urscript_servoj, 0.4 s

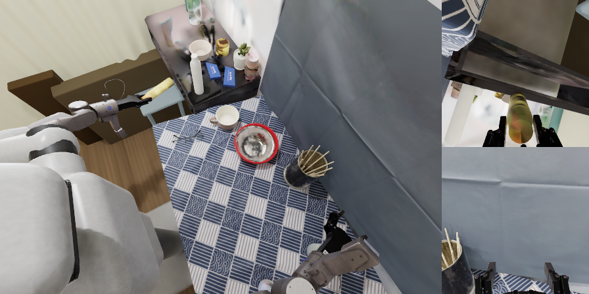R joints 9 11 3 -116 5 51 10, 569 -240 249, 95 14 -29, 14 -99 0, 70. L joints 72 23 -46 -109 110 -2 19, 214 562 85, 88 22 -41, -36 87 -33, 38. Camera 245 -99 849, 19 35 -92, 89 -46 0
servoj([0.1658, 0.1850, 0.0542, -2.0241, 0.0787, 0.8873, 0.1800]) # right
rq_move(0) # right
servoj([1.2487, 0.4069, -0.8007, -1.9004, 1.9223, -0.0400, 0.3240]) # left
rq_move(116) # left

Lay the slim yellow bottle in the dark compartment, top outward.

servoj([1.2192, 0.4927, -0.7205, -1.7825, 2.1670, 0.0814, 0.4251]) # left
rq_move(255) # left
